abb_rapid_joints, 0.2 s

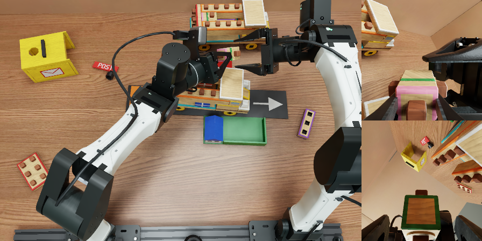R joints -1 112 101 -58 -60 75, 429 -119 252, 21 86 -45, -82 -10 -57, 61. L joints -30 101 68 15 22 -42, 419 -76 255, 57 -78 -26, -43 -55 72, 31. Camera 18 44 908, 34 -2 -94, -3 -100 1
T_ROB_R: MoveAbsJ [-1.3,112.0,101.2,-58.5,-60.4,74.7], vmax, fine, tool0;
T_ROB_R: g_MoveTo 60.7;
T_ROB_L: MoveAbsJ [-30.4,100.6,68.5,15.4,21.9,-41.8], vmax, fine, tool0;
T_ROB_L: g_MoveTo 30.9;

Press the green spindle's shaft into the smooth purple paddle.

T_ROB_R: MoveAbsJ [0.0,111.0,99.7,-55.3,-59.1,77.9], vmax, fine, tool0;
T_ROB_R: g_MoveTo 61.2;
T_ROB_L: MoveAbsJ [-30.6,100.6,68.6,15.2,22.0,-41.7], vmax, fine, tool0;
T_ROB_L: g_MoveTo 17.7;
